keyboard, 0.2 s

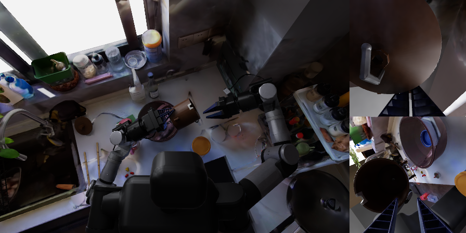R 165 958 358, -87 48 -8, 48 81 -33, 34. L 4 906 359, 86 -33 40, -42 0 91, 6. Camera 1263, 1 94 34, 100 -2 0

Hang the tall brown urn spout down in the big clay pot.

R> a20 f12 i1 x1 L> x6
